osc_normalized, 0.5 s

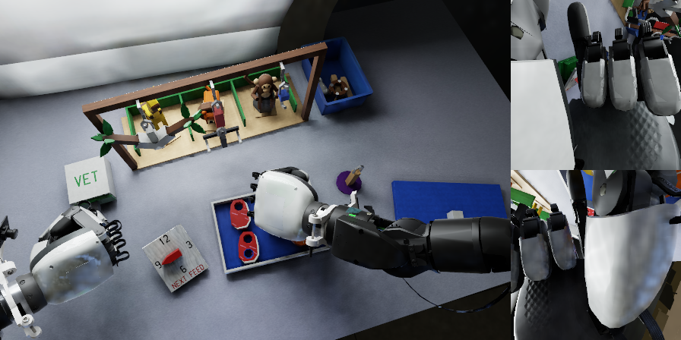R 387 -77 23, 18 -12 -98, -57 -82 0, 40, tips 22 107 81, 26 44 89, 23 74 8, 41 72 -2, 58 70 -13. L 415 271 74, 49 7 -87, 12 -99 -2, 28, tips 34 -99 70, 36 -50 77, 15 -76 6, 30 -74 -6, 46 -72 -18. Camera 225 27 636, 36 -7 -93, -20 -98 0

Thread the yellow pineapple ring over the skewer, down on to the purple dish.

[0.023, 0.028, -0.014, 0.000, 0.000, 0.000, 0.04, 0.000, 0.000, 0.000, 0.000, 0.000, 0.000, 0.000, 0.000, 0.000, 0.000, 0.000, 0.000, 0.000, 0.000, 0.000, 0.000, 0.000, 0.000, 0.000, 0.000, 0.000, 0.31, 0.000, 0.000, 0.000, 0.000, 0.000, 0.000, 0.000, 0.000, 0.000, 0.000, 0.000, 0.000, 0.000, 0.000, 0.000]
